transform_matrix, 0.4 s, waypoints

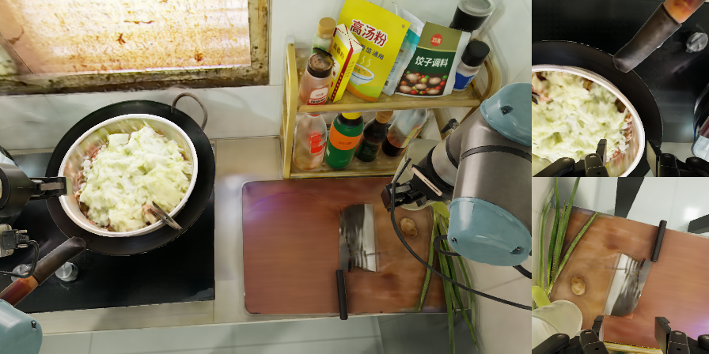R 383 -298 281, 8 8 -99, -16 98 6, 56. L 409 328 343, 42 3 -91, -6 100 0, 46. Camera 134 -28 911, 45 -2 -90, -5 -100 0
right matrix: -0.983 -0.164 0.077 0.383 -0.158 0.984 0.076 -0.298 -0.089 0.062 -0.994 0.281; gripper: 0.056
left matrix: -0.908 -0.063 0.415 0.409 -0.057 0.998 0.026 0.328 -0.416 0.000 -0.909 0.343; gripper: 0.046

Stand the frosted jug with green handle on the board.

right matrix: -0.958 -0.230 0.171 0.281 -0.227 0.973 0.037 -0.399 -0.175 -0.003 -0.985 0.201
left matrix: -0.908 -0.041 0.416 0.414 -0.038 0.999 0.015 0.321 -0.416 -0.002 -0.909 0.344
